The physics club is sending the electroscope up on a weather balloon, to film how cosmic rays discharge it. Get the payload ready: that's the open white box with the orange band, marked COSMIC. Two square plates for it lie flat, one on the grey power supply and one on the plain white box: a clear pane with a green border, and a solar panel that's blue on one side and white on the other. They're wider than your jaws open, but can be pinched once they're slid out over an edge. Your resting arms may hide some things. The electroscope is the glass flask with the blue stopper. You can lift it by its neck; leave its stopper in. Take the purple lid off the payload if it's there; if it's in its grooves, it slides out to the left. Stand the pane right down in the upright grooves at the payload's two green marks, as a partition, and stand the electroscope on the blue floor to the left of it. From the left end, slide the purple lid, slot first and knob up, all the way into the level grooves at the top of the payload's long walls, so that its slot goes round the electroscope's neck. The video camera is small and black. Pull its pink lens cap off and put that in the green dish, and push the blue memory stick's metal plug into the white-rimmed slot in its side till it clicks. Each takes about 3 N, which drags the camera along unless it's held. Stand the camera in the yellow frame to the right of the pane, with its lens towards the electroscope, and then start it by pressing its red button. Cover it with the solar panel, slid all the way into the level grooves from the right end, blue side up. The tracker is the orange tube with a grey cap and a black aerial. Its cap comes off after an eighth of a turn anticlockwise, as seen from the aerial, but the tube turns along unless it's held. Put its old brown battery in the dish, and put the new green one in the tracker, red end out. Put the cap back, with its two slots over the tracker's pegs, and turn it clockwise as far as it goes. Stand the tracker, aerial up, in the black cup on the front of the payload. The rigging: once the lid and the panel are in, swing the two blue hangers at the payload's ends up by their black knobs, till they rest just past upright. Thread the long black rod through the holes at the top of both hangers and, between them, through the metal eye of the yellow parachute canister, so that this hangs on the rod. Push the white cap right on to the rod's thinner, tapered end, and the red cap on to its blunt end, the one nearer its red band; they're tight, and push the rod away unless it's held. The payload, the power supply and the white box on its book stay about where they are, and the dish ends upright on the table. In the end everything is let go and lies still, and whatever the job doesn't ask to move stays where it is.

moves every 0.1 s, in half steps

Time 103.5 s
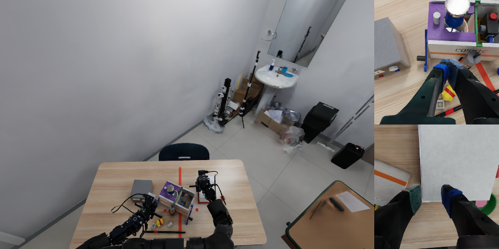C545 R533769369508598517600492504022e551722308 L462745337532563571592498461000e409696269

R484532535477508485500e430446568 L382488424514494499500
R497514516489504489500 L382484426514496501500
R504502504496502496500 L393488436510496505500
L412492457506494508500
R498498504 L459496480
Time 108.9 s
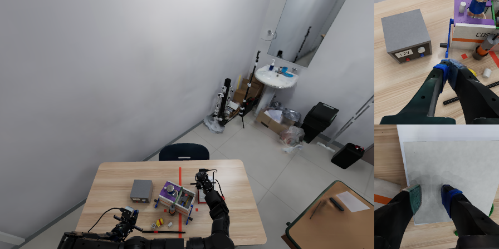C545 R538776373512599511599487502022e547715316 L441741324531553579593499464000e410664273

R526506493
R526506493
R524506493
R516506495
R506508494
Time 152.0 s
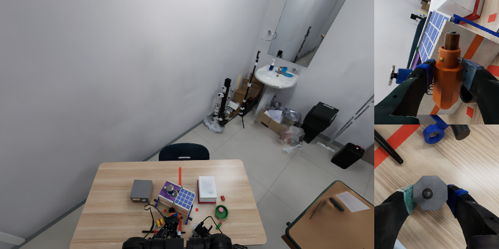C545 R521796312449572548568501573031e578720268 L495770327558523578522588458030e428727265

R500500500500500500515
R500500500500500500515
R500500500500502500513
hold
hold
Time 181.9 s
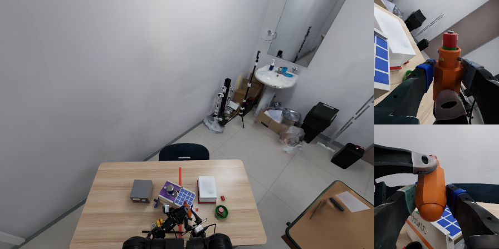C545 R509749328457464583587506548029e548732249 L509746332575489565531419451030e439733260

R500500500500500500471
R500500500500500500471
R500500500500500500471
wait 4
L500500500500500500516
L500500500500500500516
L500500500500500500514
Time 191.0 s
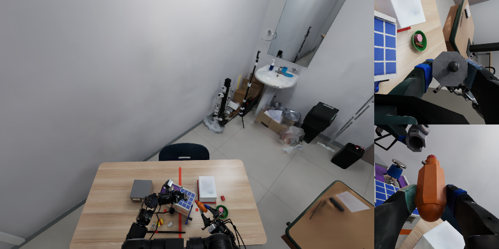C545 R528747332432470567569441542029e566728257 L506738344589538527544414476032e443735282

R438512497e480514503 L508504492
R462504498e492506506 L504500496e524508493
R484500497 Le524508493
L506496500
hold
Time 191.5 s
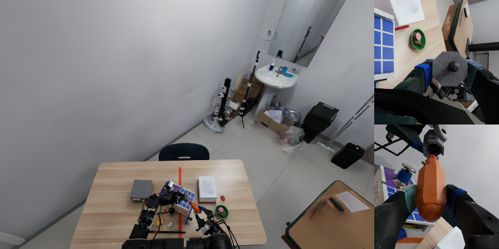C545 R522749331432470566568441544029e563729257 L507738343589538526544413476032e446736281

hold
hold
hold
hold
hold
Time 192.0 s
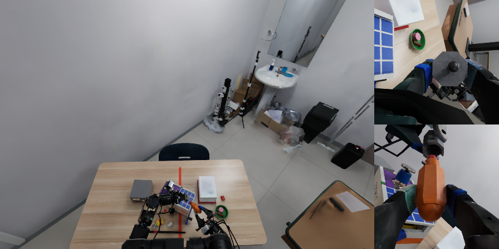C545 R522749331432469566568441543029e563729257 L507738343589538526544413476032e447736281

hold
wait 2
L506506494
L513514491500502498490
L519520485
L523520483e531510480
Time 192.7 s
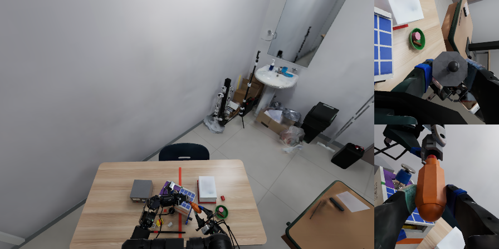C545 R522749331432469566568441543029e563729257 L509741341589537526544414475032e448737279

L517512487e527508485
L510500495
hold
hold
hold
L504504496
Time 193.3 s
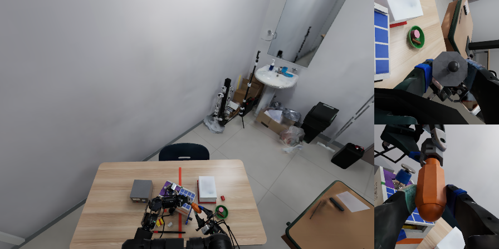C545 R522749331432469566568441543029e563729257 L511742340589537525543413475032e451738278

L508506492
L510508493500500498490
L512506493
L513508491
L513508489
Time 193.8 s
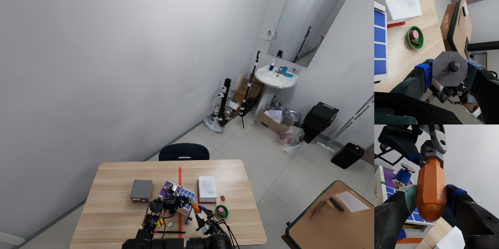C545 R522749332432470567569441543029e563729257 L513743339590536526542413476032e452738276

L515510487
L515510489
L513510491
L511508491
L509506488
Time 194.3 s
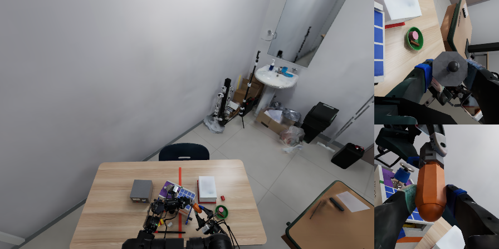C545 R522749332433470567569442543029e563729257 L514743339589535528542413475032e453738275

L507506488
L507506488
L507506490
L507508490
L504506492
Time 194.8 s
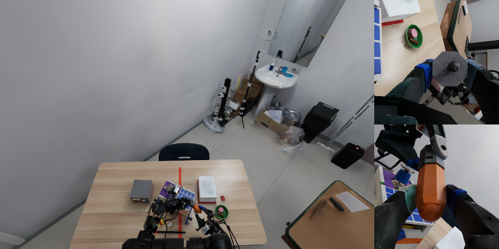C545 R522749332432469567569441543029e563729257 L515744338590535526542413475032e453738275

hold
hold
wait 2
R500500500488492507490
R500502500475484515490
R500500500473482519490
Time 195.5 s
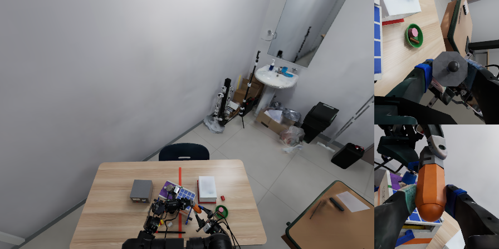C545 R522749331430472565569452554029e565728258 L515744337590536526542413475032e453738275

R500500500473482519490
R498500500473482519490
R498500500475482519490
R498500500475480519490
R500500500473480519490
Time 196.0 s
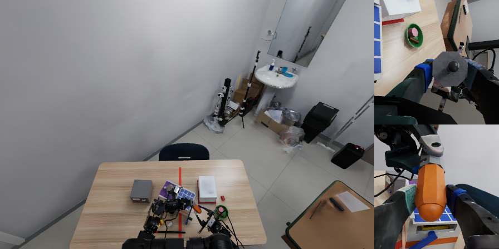C545 R521749331424475560565479573029e568727260 L515744337590536526542413475032e453738275

R500500500473480519490
R500500500473482519490
R500500500477484515490
R500500500481486513490
R500500500486490509490
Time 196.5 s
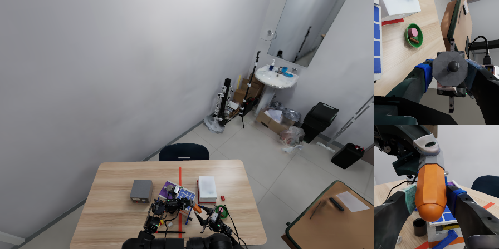C545 R521749331419475554555503584029e570726263 L515744337590536526542413475032e453738275

R500500500488492507490e521488521
R500500498488492507490e525484525
R498498498490490507490
R500500500500500500490
R500500500500500500490
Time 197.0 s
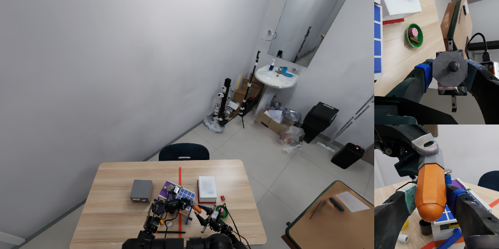C545 R521749331418476552552509585029e573724266 L515744338590536526542413476032e453738275

hold
hold
hold
R500500498498498502515
R500500498498498502515
R500502500500500500513
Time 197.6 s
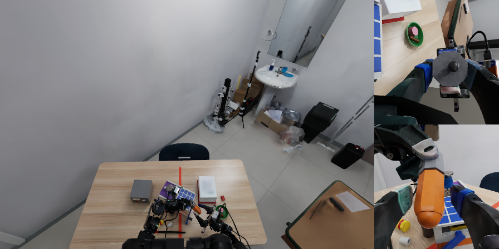C545 R521748331418475551551510586043e573724266 L515745337590536525542413475032e453738275

R500508502 L500498504
R502506500
R502506500
R502504500
R516508491
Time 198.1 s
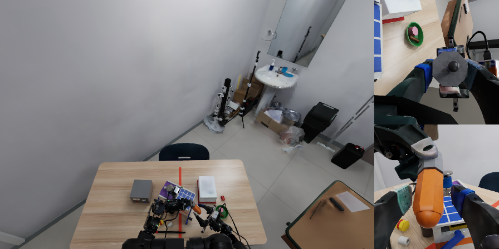C545 R521749331419475552551510585043e574724266 L515745337590536525542413475032e453738275

R529510479
R547512474494504494500
R558512471489508489500e541456486
R557494483479520477500e557422473 L500480506502494508490
R548482492470526466500 L499462510503490516490
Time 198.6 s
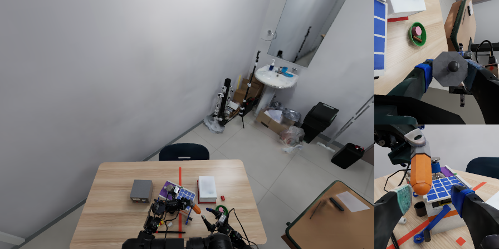C545 R534751327423492563562512577043e582713262 L515744338587541528547414479032e452738276

R540468492466528466500 L487444513513494529490
R538466494468528466500 L471444515514496539490e463482562
R534468492466526466500 L433476509521506549490e427470554
R531472490464526468500 L400512501525516559490
R538474492462532466500 L388552502525512563490
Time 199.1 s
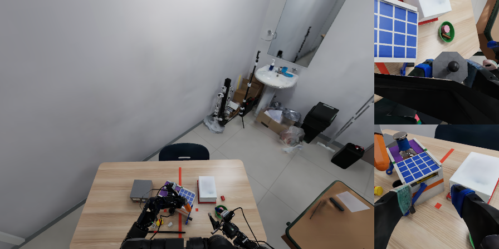C545 R544746327444531577582510556043e590689258 L502739338568566532573441467032e441733283

R552466493462536462500e432504348 L394568505529508560490
R546464496476528469500 L418590506535502554490
R522468501489516483500 L438606507539498550490e457484446
R504488500492506494500 L460610500538496542490e479494447
R500492500e479524479 L470606500538494538490
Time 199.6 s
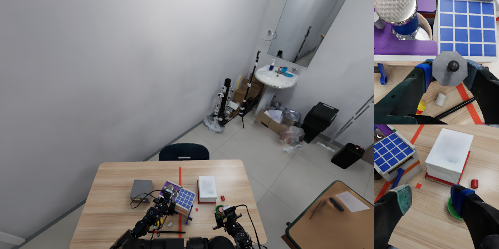C545 R552741327466553578592501540043e581689240 L487758343539573556589486456032e430729275

Re475534477 L482586495523496523490
R500494504 L494566492507498512490
R496496502 L500528498
Re494510496 L502508500
Re492510494
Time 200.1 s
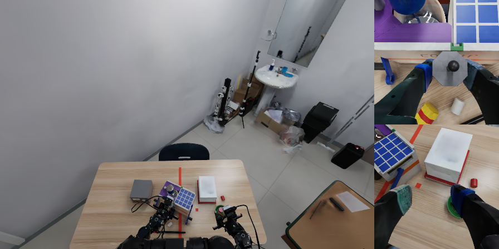C545 R552740327466553578592502539043e578693237 L484771342529571565590502457032e432731271

hold
hold
hold
hold
hold
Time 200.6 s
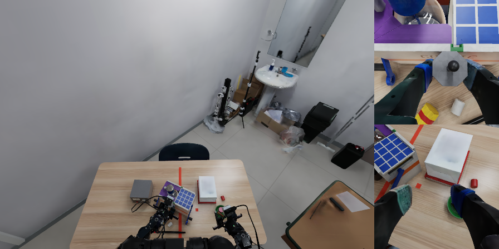C545 R552740327466553578592502539043e578694237 L484771343529570565590502457032e432731271

hold
hold
L502504498498502498490
L504508496494502498490
L502506496
hold
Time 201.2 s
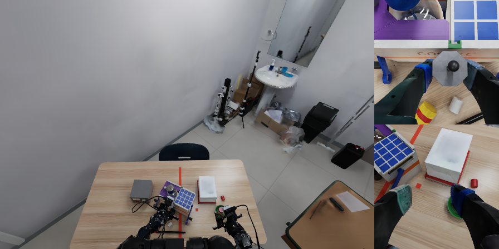C545 R552740327466553578592502539043e578694237 L484772342530572563590501456032e432731271

hold
hold
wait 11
L500506502502500498490
L500512502
L498512500
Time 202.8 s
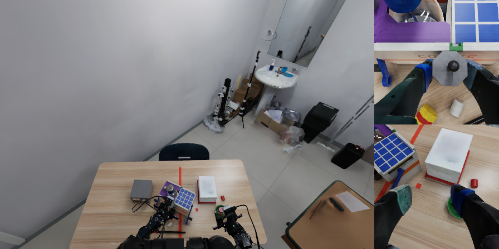C545 R552740327466553578592502539043e578694237 L484773343531571564590501456032e432731271

L502512498
L502514498
L502514496
L502516494
L504518496
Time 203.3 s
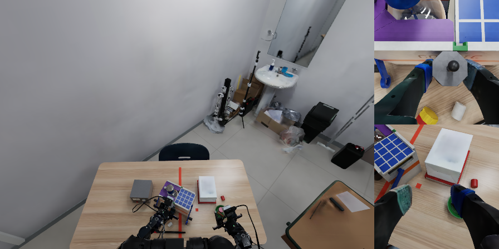C545 R552740327466553578592502539043e578694237 L484775343531570564590501457032e433731271

L502516494
L504516494
L504518494
L502516494
L502514496
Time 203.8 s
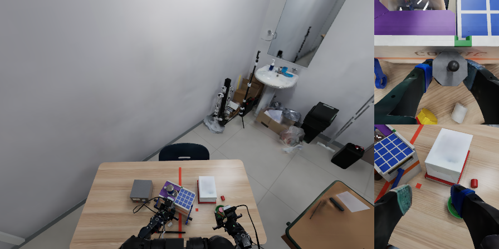C545 R552740327466553578592502539043e578694237 L484778343531571564590500456032e434732271

L502516496
L502514498
L502508498
L502504496
L502502496
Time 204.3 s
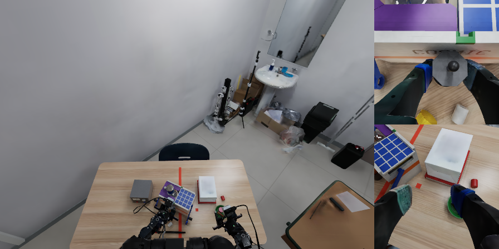C545 R552740327466553578592502539043e578694237 L484780343531571563590500456032e435732271

L502502496
hold
hold
hold
hold
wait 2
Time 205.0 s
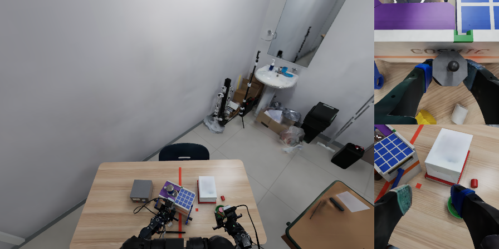C545 R552740327466553578592502539043e578694237 L484780343531571564590500456032e435732271

R500500500500500500484 L500500500500498500514
R500500500500500500484 L500500500500500500511
R500500500500498500491 L502500500500500500510
hold
hold
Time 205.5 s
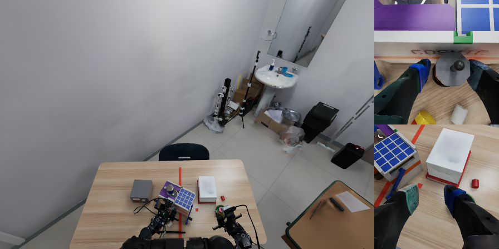C545 R552740327465553578592502540028e578695237 L484780343531570564590500457042e434732270

hold
R490518501500494498500 L493486486
R480534501500486498500 L487470473
R458562500500474500500e510542531 L476446469504506506500
R446584499500464498500e514554547 L465428472507510512500
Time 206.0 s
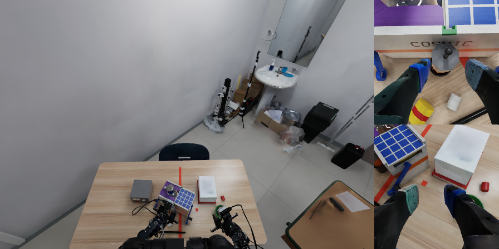C545 R546749327456553573586500552028e579700242 L484772338532570564589501454042e430729268

R436598501498458500500 L458414496517518521500
R434604503498456498500 L455414512523528529500
R434608501498456496500 L449444525530536538500
R434606501498456498500 L442470533536538542500
R438600503498458500500 L440494531534538544500
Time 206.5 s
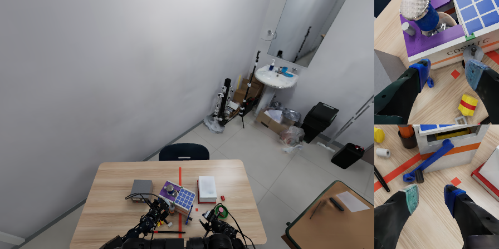C545 R528775326432554549558500581028e578716258 L474758341534563570567536435042e418719269

R442596505498462498500 L443500527532538544500
R458574506498472498500 L443502527532538544500
R470552504498480500500e483524555 L443502527532538544500
R488526503500490498500e500504536 L443502527530538544500
R502512502 L445500527530538544500
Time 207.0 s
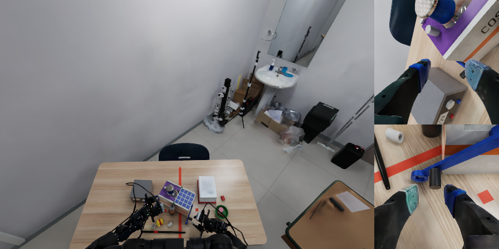C545 R518789326424555534540500591028e572725270 L463759347539555574523572434042e413711271

R506502500 L447514527530534540500
L451532525526532535500
L461564520521526529500
Re511490513 L469582518519520523500
Re513490515 L483604511511516517500
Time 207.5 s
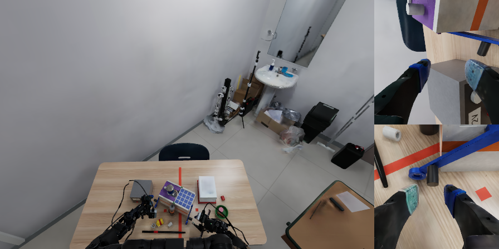C545 R519789326424556534541500591028e573725271 L452772351543551575486585450042e415713274

L489610509509512513500
L495586510506508508500
L502564508504506506500
L503526512
L504510506
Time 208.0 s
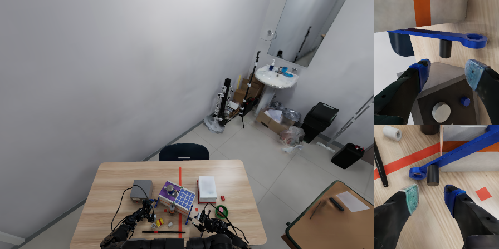C545 R519789326424556534541499591028e574724271 L451789352544551574478586454042e423723279

L504498506
L500498504
L500498504
L500496504
L500498502
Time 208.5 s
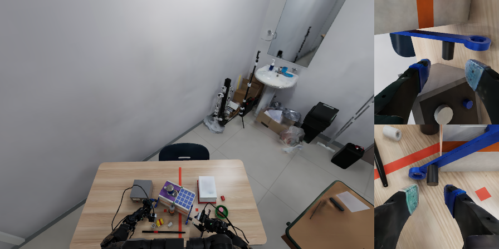C545 R519789326424556534541499591028e574724272 L451789353544550574478586455042e424723280

hold
hold
R490510505498502502500 L505508510500498498486
R481518511 L511516521500498498486
R473522513 L519518527500498498491
R473522511 L521516529
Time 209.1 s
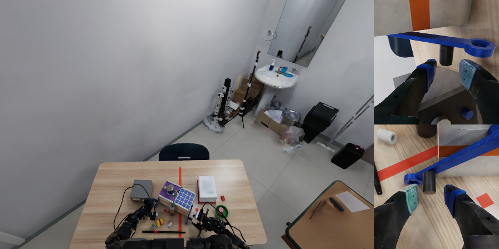C545 R516791329424555535542500591028e571726274 L452792356543550575479586454028e427725283

R486514505 L515508519
R496508500 L510502509
R500504498
R500504498
R502504498
R502504498
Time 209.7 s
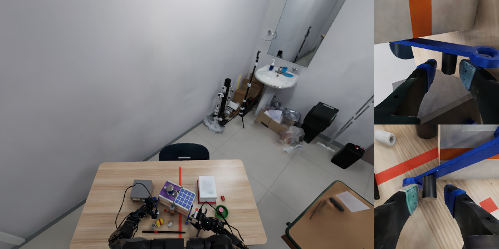C545 R514792329424555535542501591028e570728274 L454792358543550575479587454028e429727285

hold
hold
hold
R498500500500502500481 L500500500500500500481
R498500500500502500481 L500500500500500500481
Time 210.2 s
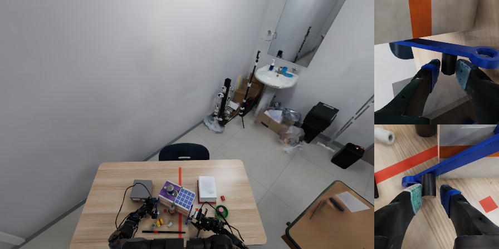C545 R515793329424555535542500591017e570728274 L454792358543550575479586454018e429727285

R498498502500500500490 L500500500500500500489
R500500502500500500495 L500498500500500500494
R500500500500500500495 L500498500500500500494
R498500500500500500495 L500500500500500500494
R498500500500500500504
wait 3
R498494496 L498494496500502500490
R496488492 L496488492500506498490
R491470486 L497472484498512494490
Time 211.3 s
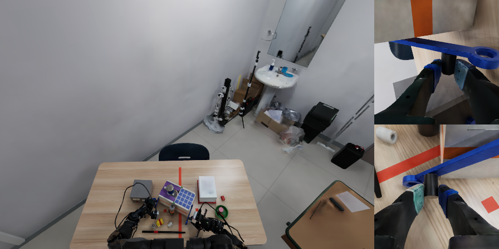C545 R514792328425557534542500591015e571727273 L453791357545551573479586454016e428725284

R489458479 L495460480497516490490
R489442481 L495444482499516490490
R491432486 L493434486498514494490
R496422500 L498424498500510494490
R499416510e538460504 L503420510502506496490
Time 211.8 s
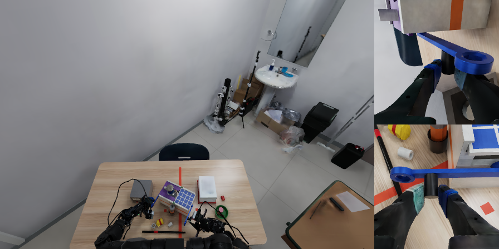C545 R513778325425557534542501591014e577721269 L452778354555550567478586453016e419717281

R507420526e535462516 L511422525
R514426535 L518422537
R520438547 L525430551504504496490
R525446557 L531436564506506494490
R527462559 L533456564504506494490
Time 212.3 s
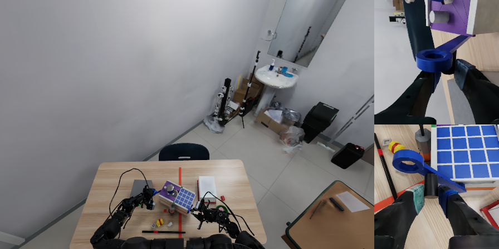C545 R517763333424556533541502591015e582715274 L456763363558549565478586454016e416713284

R529474560 L531472560500506496490
R523488551e504490534 L525486549
R522494545e504490534 L522494543
R516500531 L518498533
R513502525 L515500527500502498490
